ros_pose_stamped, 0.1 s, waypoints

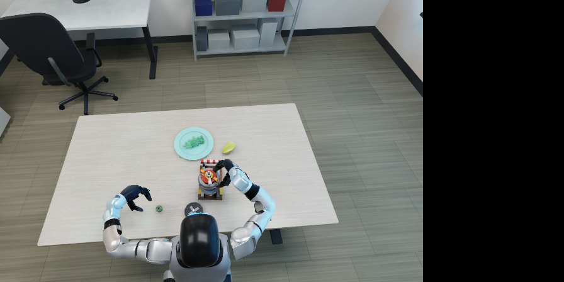R 320 -77 211, -14 93 -34, 96 5 -26, 83, tips -59 33 110, -58 130 118, -62 49 36. L 243 261 143, -35 -47 -81, 82 -58 -2, 45, tips 4 54 125, 4 108 132, 42 42 54. Camera -154 -32 1215, 56 -3 -83, -7 -100 -1
right_pose: {position: {x: 0.3199, y: -0.0775, z: 0.2106}, orientation: {x: -0.616, y: -0.540, z: -0.309, w: 0.484}}
right_gripper: {position: 0.0827}
right_thumb: {thumb_x: -0.0586, thumb_y: 0.0332, thumb_z: 0.1104}
right_index: {index_x: -0.0584, index_y: 0.1304, index_z: 0.1183}
right_middle: {middle_x: -0.0620, middle_y: 0.0488, middle_z: 0.0359}
left_pose: {position: {x: 0.2433, y: 0.2613, z: 0.1435}, orientation: {x: 0.845, y: 0.440, z: -0.274, w: 0.133}}
left_gripper: {position: 0.0451}
left_thumb: {thumb_x: 0.0040, thumb_y: 0.0540, thumb_z: 0.1246}
left_index: {index_x: 0.0044, index_y: 0.1084, index_z: 0.1317}
left_middle: {middle_x: 0.0418, middle_y: 0.0418, middle_z: 0.0541}

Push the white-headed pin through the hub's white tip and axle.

right_pose: {position: {x: 0.3223, y: -0.0770, z: 0.2157}, orientation: {x: -0.612, y: -0.544, z: -0.317, w: 0.479}}
right_gripper: {position: 0.0877}
right_thumb: {thumb_x: -0.0585, thumb_y: 0.0347, thumb_z: 0.1107}
right_index: {index_x: -0.0583, index_y: 0.1296, index_z: 0.1184}
left_pose: {position: {x: 0.2412, y: 0.2647, z: 0.1432}, orientation: {x: 0.841, y: 0.444, z: -0.279, w: 0.131}}
left_gripper: {position: 0.0512}
left_thumb: {thumb_x: 0.0037, thumb_y: 0.0555, thumb_z: 0.1245}
left_index: {index_x: 0.0040, index_y: 0.1068, index_z: 0.1314}
